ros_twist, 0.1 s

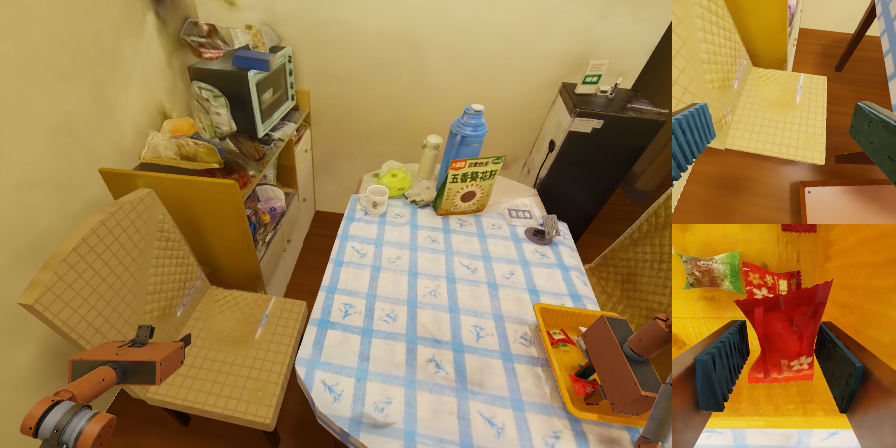R 343 -550 58, 0 0 -100, -98 17 0, 43. L 409 380 127, 73 -1 -68, -1 -100 0, 88. Base. Camera 60 2 791, 74 0 -67, 0 -100 0

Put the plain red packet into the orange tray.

right_twist: {linear: {x: 0.005, y: 0.001, z: -0.056}, angular: {x: 0.00, y: 0.00, z: 0.00}}
right_gripper: {position: 0.040}
left_twist: {linear: {x: 0.000, y: 0.000, z: 0.000}, angular: {x: 0.00, y: 0.00, z: 0.00}}
left_gripper: {position: 0.088}
cmd_vel: {linear: {x: 0.000, y: 0.000}, angular: {z: 0.00}}
